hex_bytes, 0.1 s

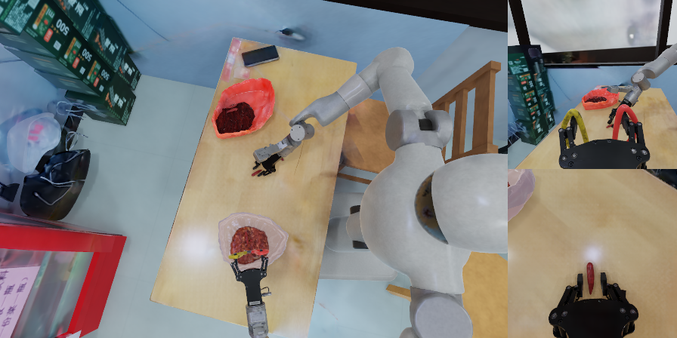R 18 1157 305, -61 70 -37, -52 0 85, 28. L -17 906 -25, -14 -10 98, 99 -1 14, 70. Camera 1172, 0 97 26, 100 0 0

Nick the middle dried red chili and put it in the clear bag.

800800800800800800A07800800800800800800000
